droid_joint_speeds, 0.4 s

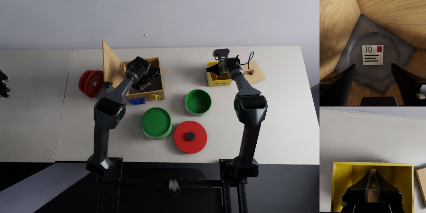R joints 3 135 -99 1 38 -2, 532 -268 32, 37 3 -93, 8 -100 0, 11. L joints -22 133 -105 11 62 -67, 448 139 67, 14 11 -98, 62 -78 1, 83. Camera -1 1 1031, 30 5 -95, 1 -100 -5

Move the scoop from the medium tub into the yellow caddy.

[0.00, -0.01, 0.02, 0.01, -0.02, -0.02, 0.78, 0.00, 0.00, 0.00, 0.00, 0.00, 0.00, 0.16]
